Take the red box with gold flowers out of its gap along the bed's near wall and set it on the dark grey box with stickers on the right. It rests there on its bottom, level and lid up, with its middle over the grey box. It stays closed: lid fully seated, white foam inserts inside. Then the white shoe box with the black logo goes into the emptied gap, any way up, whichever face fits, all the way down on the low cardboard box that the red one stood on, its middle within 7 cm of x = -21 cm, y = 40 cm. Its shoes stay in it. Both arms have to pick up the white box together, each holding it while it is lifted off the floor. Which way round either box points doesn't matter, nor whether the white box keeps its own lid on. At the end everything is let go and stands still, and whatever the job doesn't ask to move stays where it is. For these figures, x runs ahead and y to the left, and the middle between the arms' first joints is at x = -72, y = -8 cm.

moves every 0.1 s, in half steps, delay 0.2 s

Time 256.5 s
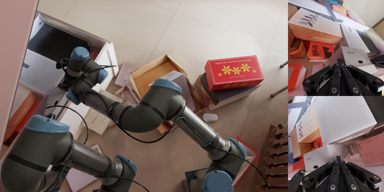C569 R385810370455586476560549563000 L366806331459567562550459576000

R491492487 L506498508
R491492487 L506498508
R491492487 L506498508
R491492487 L506498508
R491492487 L506498508
R491492487 L506498508
R491492487 L506498508
R491492487 L506498508
R495494494 L503498503
R501496504 L501500498
R504496509 L498500493
R506500514 L496500491
R519486520 L503480488503498503500
R529472523 L512458489507496504500
R542456527 L523440498510494507500
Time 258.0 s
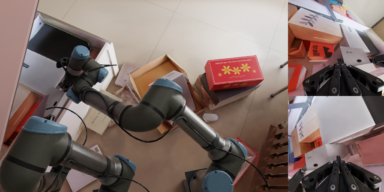C569 R386809372455586475559550563000 L366806330460566563551459576000

R544450527 L528438510509494505500
R553442532 L545444532509494505500
R556436537 L556450545508494502500
R561430541 L575462559508496500500
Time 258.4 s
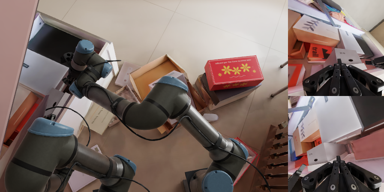C569 R393801377455586475559550563000 L370795331455561565550456575000

R563430541 L582466563509496498500
R566430540502498501540 L592466562509498496540
R567430540502498501540 L595462559510500495540
R567428540502500501540 L593450552510502495540
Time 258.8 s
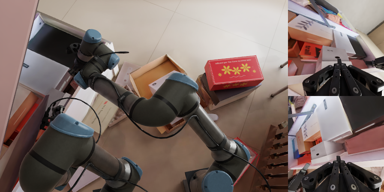C569 R404789384455586475559550564001 L385789341454558567547452574000

R569426543500502500540 L592444548510504493540
R569422543500500500540 L583426537509508490540
R570422545500500500540 L576416532508510488540
R560432538499500502539 L554420522507510490537
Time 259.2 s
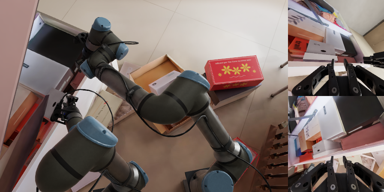C569 R416777391455586475559549564049 L401779350458556571547446570050

R547446530499500502527 L536434519505510491525
R525470515499500502515 L514464508504506495512
R510484507 L505480506
R501494502
